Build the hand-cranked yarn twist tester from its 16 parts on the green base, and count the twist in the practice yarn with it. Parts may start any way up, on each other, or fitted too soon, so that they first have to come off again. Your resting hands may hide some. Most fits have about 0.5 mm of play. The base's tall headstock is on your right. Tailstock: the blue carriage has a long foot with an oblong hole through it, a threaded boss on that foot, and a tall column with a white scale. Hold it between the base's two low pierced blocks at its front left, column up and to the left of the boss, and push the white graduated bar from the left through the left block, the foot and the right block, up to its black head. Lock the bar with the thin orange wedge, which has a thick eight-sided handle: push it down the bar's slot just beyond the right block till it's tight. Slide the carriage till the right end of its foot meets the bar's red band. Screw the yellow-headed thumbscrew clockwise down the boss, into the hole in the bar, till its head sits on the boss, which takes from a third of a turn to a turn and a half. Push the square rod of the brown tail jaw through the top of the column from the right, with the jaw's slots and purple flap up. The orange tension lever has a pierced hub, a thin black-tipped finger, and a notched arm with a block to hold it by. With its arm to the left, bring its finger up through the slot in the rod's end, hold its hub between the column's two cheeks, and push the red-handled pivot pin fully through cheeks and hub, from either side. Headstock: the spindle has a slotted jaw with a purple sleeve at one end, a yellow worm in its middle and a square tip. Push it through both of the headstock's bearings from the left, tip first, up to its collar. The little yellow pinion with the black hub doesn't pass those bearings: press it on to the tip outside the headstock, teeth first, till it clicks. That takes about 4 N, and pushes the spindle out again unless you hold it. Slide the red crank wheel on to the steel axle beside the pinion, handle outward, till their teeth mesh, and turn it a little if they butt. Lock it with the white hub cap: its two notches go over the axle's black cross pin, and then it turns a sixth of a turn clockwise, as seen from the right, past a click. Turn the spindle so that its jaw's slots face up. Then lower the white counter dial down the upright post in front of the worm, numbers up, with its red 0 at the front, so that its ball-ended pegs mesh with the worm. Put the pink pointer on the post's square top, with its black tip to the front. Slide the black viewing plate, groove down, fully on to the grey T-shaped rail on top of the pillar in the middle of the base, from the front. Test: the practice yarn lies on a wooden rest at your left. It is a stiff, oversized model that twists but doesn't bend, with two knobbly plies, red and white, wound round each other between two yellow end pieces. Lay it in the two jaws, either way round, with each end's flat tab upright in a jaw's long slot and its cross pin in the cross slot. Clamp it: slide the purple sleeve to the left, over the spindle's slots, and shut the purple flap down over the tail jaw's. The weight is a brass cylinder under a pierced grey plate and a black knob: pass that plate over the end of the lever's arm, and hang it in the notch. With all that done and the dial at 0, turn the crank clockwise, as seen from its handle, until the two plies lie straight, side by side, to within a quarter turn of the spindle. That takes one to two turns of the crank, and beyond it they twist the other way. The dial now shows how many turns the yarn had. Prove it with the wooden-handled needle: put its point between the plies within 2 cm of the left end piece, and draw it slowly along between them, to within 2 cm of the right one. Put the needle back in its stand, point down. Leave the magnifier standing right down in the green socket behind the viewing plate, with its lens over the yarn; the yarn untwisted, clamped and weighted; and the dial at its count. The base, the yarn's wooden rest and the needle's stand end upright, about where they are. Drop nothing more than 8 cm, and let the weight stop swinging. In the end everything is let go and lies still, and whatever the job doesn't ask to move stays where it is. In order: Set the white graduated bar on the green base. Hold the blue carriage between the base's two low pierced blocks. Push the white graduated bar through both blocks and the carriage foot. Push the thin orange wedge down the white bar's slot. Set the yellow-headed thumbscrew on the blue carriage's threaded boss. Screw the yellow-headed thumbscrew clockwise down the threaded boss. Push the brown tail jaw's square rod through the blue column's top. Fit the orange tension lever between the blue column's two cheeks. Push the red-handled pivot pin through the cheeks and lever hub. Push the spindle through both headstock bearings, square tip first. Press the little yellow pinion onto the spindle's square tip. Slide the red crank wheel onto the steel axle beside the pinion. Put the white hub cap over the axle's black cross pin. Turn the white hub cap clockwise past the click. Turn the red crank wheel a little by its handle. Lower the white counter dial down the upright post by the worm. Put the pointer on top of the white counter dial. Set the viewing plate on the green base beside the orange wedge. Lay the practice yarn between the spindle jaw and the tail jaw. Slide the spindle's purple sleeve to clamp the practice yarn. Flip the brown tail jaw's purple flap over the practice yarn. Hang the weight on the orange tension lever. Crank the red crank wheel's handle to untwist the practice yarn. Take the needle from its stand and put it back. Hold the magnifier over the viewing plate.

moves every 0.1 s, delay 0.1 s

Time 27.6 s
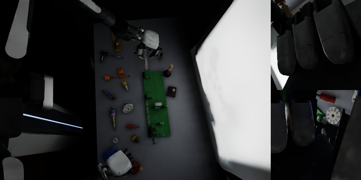C573 R480708223490598515418501443041 L514694361503571430600502506026

R500500500500500500469
R500500501500500500481
R500500501500500500481
R500500501500500500481
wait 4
R500487500 L485498513507506501540
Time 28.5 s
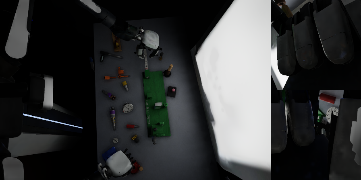C573 R480708223491598515418501443023 L514694361503571430600502506026

R499473499 L469496526514512502540
R509464517498496496490 L461494537519515502540
R521461535496492491490 L462491540520515501540
R526466557497488487490 L477493525512509500534
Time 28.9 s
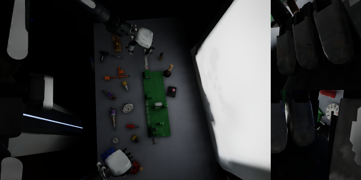C573 R481701225491599509420498440023 L502694369490583444599505490063

R527471567498485484490 L492496510504503500523
R524477575500483485490 L500497501500501499514
R521481579500482487490 L500499500500500500509
R521484580499482487490 L500500500500500500506
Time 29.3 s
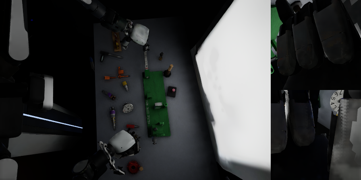C573 R492691245512599498434506425023 L498692374487586451599506485087

R523484579498482486490 L500500499500500500505
R523485578498482486490
R522486578498482486490
R522487577497482486490
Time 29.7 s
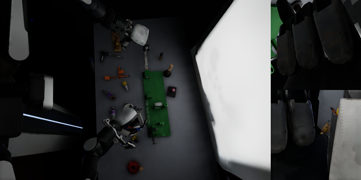C573 R501686270533594494455510411023 L498692374487586451599506485089

R522488576496482486490
R522489575496482486490
R522490574495482486490
R523492573495483486490
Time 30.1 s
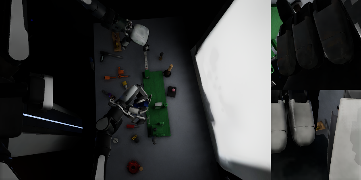C573 R511682295552585496480508402023 L498692374487586451599506485089

R524494573495483486490
R523502570494484487490
R522510567495487488490
R512509543497493494490
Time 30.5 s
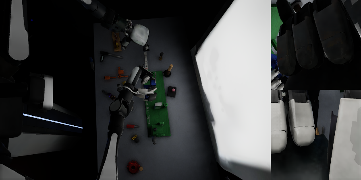C573 R521681320569572503503501400023 L498692373487586451599506485089

R502506521
R499500508
R500499503
R502498500
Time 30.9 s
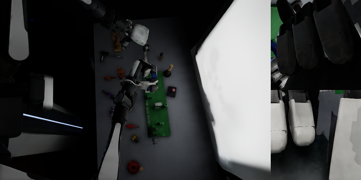C573 R522684328570571504507499400023 L498692373487586451599506485089

R503497499
R502498499
R502498499
hold
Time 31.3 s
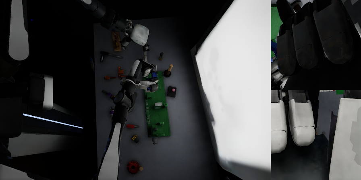C573 R523683328571571505507499400023 L498692373487586451599506485089

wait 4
R501503501500500501490
R502506502499501502490
R503507502498502503490
R500506504
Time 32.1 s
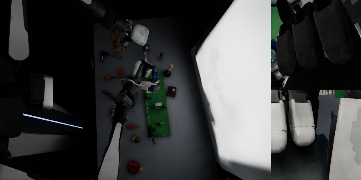C573 R524684327569572503505498400023 L498692373487586451599506485089

R498505505
R497507504
R498508502
R498509501
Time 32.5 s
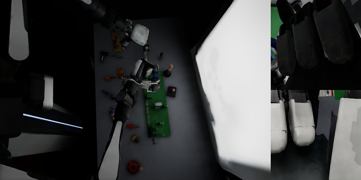C573 R525685329570572503506498400023 L498692373487586451599506485089

R498511500
R498509500
R498510500
R498510501
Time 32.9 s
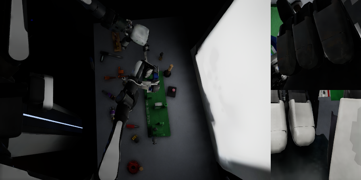C573 R525688328569572502506498400023 L498692373487586451599506485089

R498509501
R497508502
R497509503
R497507502
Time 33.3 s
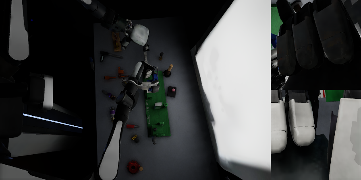C573 R525690328569572502505498400023 L498692373487586451599506485089

R497505502
R498503501
R498502501
R498502501
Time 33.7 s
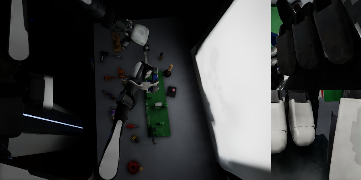C573 R524691329569572502505498400023 L498692373487586451599506485089

R498502501
R498502500
hold
hold
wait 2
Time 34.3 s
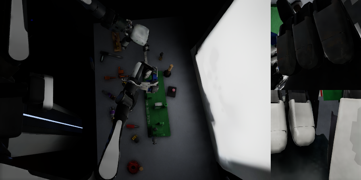C573 R524692329569573502505498400023 L498692373487586451599506485089

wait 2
R500499500500500501490
R499498500500499502490
R499498501
R501497500
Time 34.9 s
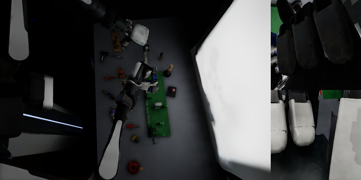C573 R523692329567574502506498400023 L498692373487586451599506485089

R501498500
hold
hold
hold
hold
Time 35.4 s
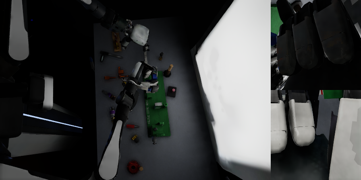C573 R524692329567574503506498400023 L498692373487586451599506485089

hold
hold
R499499500 L504501520494492496460
R499498500 L508502539487485493460
R499498500 L509515552488481492471
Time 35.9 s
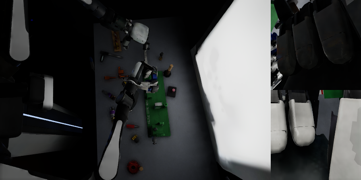C573 R523692329567574503506498400023 L499692376494582443600502492072

L510526549489481491488
L506544526489485494500
L502555508491489496500
L499540496494495498500
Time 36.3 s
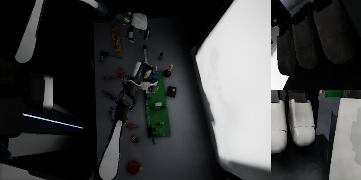C573 R523691329567574503506498400023 L504701393518572433598492517052

L498519495497499500500
L500504499
L503497504
L502498502
